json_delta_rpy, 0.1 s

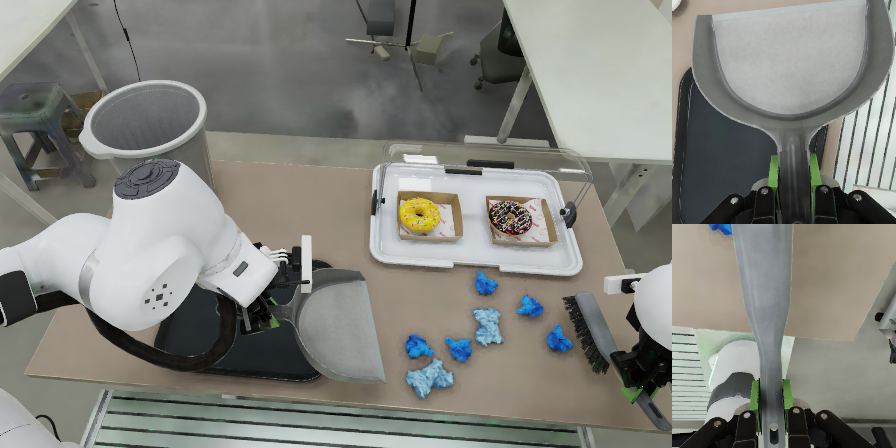R 194 -456 118, -30 -4 -95, 15 -99 -1, 21. L 254 133 162, 4 -26 -97, -98 -21 1, 27. Camera -65 -3 823, 62 5 -79, 8 -100 0

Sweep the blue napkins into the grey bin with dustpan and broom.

{"right": {"position": {"x": 0.0, "y": -3.9, "z": -0.9}, "grip": 0.00}, "left": {"position": {"x": -3.0, "y": -4.5, "z": -5.6}, "rotation": {"roll": -0.2, "pitch": -0.2, "yaw": -0.3}, "grip": 0.00}}
